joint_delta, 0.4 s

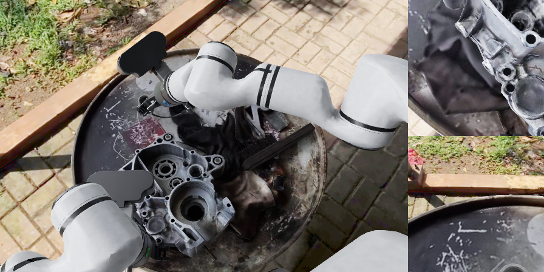R joints 78 113 -114 -38 -139 -51 205, 561 31 51, 53 24 -81, 41 -91 0, 35. L joints -47 -90 127 110 118 98 -230, 242 154 15, 0 0 -100, -41 -91 0, 10. Camera 142 83 644, 42 -20 -89, -43 -90 0

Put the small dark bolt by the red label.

R501506465519518531506489 L500500500500500500500490
